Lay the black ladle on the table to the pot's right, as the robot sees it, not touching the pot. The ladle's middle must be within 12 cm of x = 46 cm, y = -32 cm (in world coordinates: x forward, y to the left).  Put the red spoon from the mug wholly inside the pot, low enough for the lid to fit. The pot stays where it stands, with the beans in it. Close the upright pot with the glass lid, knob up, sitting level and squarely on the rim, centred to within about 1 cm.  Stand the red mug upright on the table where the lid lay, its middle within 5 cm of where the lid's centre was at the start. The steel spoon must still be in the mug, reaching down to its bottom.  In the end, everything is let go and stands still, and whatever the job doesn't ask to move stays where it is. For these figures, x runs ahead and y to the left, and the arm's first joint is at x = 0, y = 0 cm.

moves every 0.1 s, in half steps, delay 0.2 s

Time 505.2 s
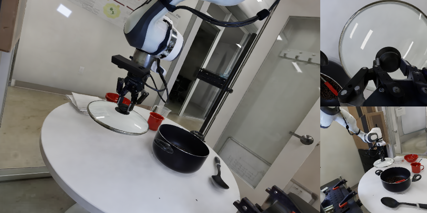C515 R489558405497600501409497542046e550431323

R610452507498500493490
R612466508500500494490
R608474513
R578474512
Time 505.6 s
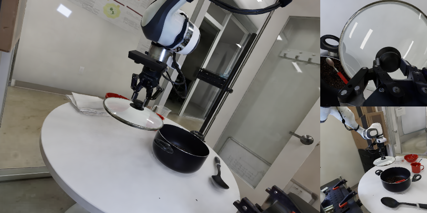C515 R501550406499600500409499542046e555422321

R574472513
R577472516
R587472520
R568470516
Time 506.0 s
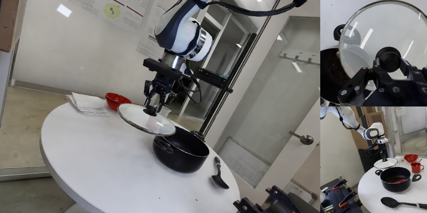C515 R515551408500600499409501542046e558418322

R571470519
R574470519
R582472521
R565472519
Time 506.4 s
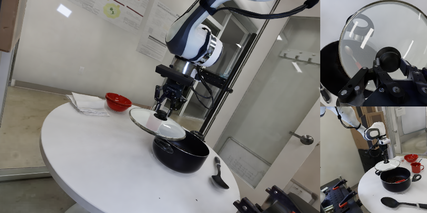C515 R526552409501600499409501542046e562415324

R568472522
R571470522
R575472523
R561472520
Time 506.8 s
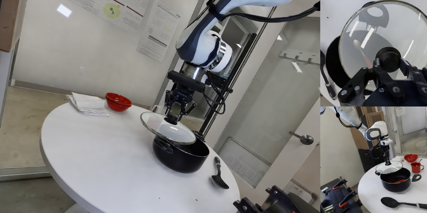C515 R538553411502600499409502541046e565413325

R555472520
R546470519
R540470519
R537470519
